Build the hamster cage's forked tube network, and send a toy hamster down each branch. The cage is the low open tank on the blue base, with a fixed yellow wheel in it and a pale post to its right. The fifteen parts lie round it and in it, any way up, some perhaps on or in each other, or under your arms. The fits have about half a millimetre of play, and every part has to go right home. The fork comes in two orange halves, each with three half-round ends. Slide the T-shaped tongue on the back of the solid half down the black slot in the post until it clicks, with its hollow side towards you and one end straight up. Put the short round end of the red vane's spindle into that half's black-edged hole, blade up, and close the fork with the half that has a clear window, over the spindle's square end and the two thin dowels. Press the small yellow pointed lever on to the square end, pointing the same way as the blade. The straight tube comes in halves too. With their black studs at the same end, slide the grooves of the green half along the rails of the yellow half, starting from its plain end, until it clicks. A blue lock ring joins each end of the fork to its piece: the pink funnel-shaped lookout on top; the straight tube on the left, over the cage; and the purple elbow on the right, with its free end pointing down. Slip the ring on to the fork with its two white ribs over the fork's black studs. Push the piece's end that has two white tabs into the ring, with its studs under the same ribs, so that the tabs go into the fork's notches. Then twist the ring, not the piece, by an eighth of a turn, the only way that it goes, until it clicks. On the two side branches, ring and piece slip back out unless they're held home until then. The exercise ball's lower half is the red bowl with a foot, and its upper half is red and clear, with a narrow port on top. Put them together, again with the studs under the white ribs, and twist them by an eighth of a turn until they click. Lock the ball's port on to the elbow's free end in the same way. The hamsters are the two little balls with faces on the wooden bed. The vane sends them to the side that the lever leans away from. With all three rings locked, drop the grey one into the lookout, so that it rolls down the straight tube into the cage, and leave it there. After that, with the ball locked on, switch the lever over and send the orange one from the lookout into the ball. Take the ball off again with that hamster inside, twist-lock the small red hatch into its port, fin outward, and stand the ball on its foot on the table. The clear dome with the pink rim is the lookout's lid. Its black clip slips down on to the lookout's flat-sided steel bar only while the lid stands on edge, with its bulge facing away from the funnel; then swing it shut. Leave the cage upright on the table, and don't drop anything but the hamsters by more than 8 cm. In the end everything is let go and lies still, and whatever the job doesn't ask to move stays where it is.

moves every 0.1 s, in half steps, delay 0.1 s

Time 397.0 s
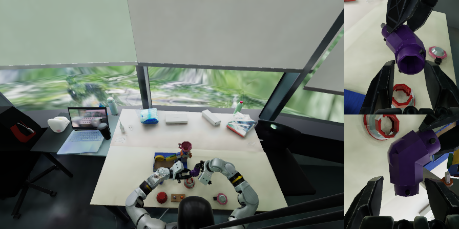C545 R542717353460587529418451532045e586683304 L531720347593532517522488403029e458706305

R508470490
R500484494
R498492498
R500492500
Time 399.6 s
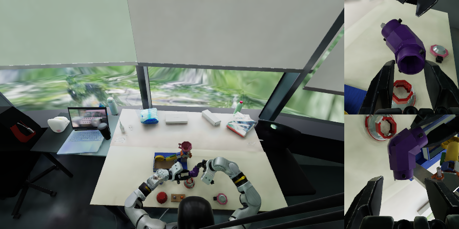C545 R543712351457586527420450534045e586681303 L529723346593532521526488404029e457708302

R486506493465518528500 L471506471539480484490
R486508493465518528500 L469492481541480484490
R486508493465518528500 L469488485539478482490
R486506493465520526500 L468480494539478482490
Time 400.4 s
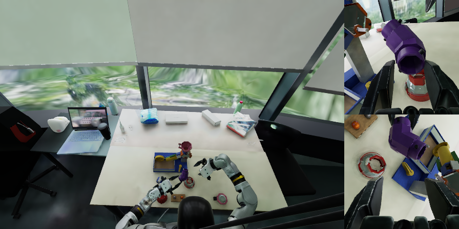C545 R537713348434575507449449569045e585685305 L515724342584501554553519417029e450716281

R484502495465518528500 L463454518533476484490
R486502495465518528500 L463444524533476484490
R486502493467518528500 L463438530531478484490
R490500494477512519500 L475458519520486489490
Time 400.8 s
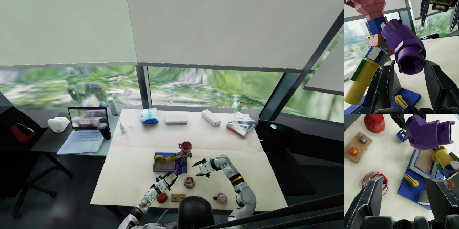C545 R534713347423564500466458584045e585688305 L509715347575481564566530431029e452719279

R488500497477514519500 L488482507510494496490
R486500497473514521500
R484502495467518526500 L502502496
R482500495467518528500 L502502496
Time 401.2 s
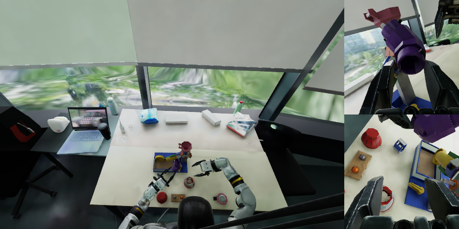C545 R532713347415553498479469592045e585690304 L506711349571475565570533437029e452719280

R484500493467518528500 L502502496
R484498495467518528500 L502502496
R484498493467518528500 L502502496
R484498495467518528500 L502502496
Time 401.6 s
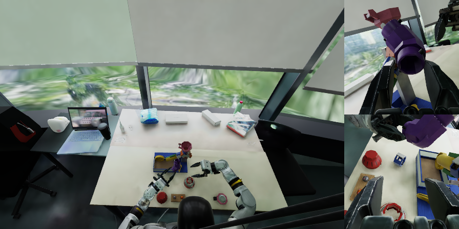C545 R529713346408538499493486599045e586693303 L506711349571475565570534437029e452719280

R484500493467518528500 L502502496
R484498495467518528500 L502502496
R484498493467518528500 L504502496
R486496495467518528500 L504502496
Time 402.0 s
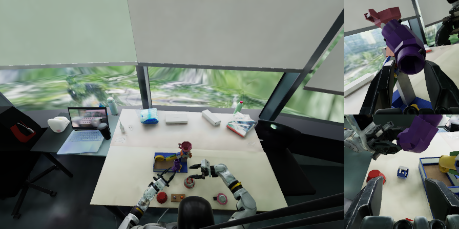C545 R526713345403522504505506600045e587697301 L506711349571475566570533437029e452719280

R484498495467518528500 L502500498
R486496495467518528500 L502502498
R484496495467518528500
R482496493467516528500
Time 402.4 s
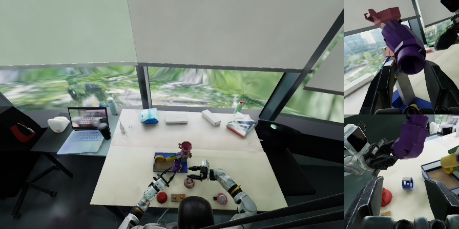C545 R524712345401508513515528595045e588700299 L506711349571475566570533437029e452719280

R482496493467516528500
R482496493467516528500
R482496493467518528500
R482496493467518528500
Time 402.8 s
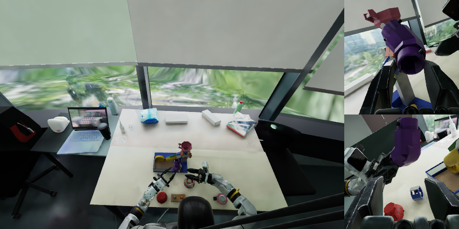C545 R521712344403496524519549585045e589704296 L506711349571474565570533437029e452719280

R482496493469516527500
R482494493469516529500
R484496493469518527500
R484496493467518528500
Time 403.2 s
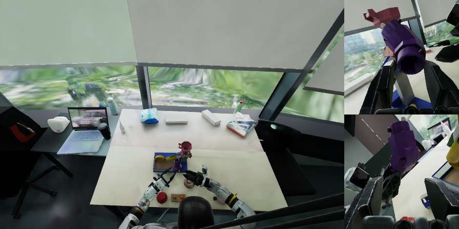C545 R518712344408486537518568571045e588709292 L506711349571475565570533437029e452719280

R484494493469516527500e480552467
R482496491469516529500e474558463
R486494491471516525500
R488492493473516521500
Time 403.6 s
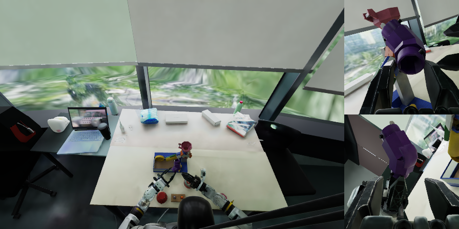C545 R516712344416479551512584553045e585717287 L506711349571475565570533436029e452719280

R490494492483510515500
R492498492492502508500e487520485
R494500492e491512488
R494504490
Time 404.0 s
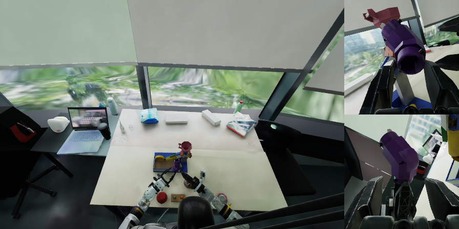C545 R515710344422477558507589544045e582721285 L506711349571475565570533436029e452719280

R496506490
R493506488
R493506488
R493506488
R493506488
R493506488
R493506488
R493504488
R493504488
